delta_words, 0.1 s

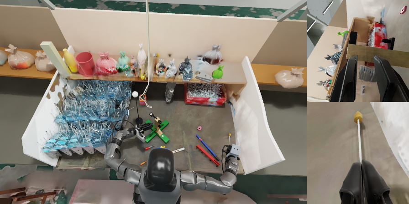R 528 1087 353, 27 50 82, 95 1 -32, 3. L -6 945 454, 94 -8 33, 11 99 -7, 22. Camera 1120, 0 83 56, 100 -1 0

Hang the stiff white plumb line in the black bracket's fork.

R left 18 down 4 away 18 tipnear 1 ccw 4 tipleft 2 close 3 L right 55 down 11 near 29 tipnear 7 cw 1 tipright 8 close 1
